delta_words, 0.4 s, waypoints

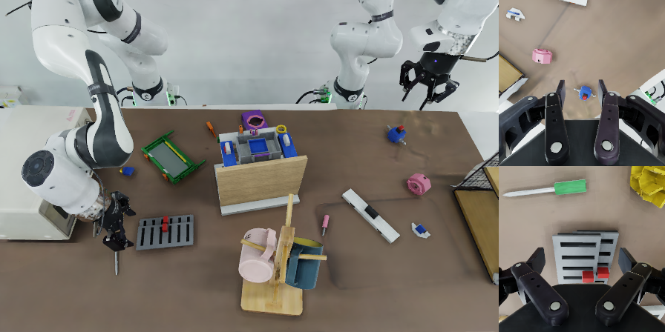R -309 818 360, 23 97 6, -14 -3 99, 88. L 455 568 627, 0 100 0, -74 0 68, 45. Camera 884, 2 81 58, 100 -2 0

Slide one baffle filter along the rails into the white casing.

R right 5 down 4 near 6 tipnear 1 cw 1 tipright 1 open 1 L right 0 tipaway 0 close 1
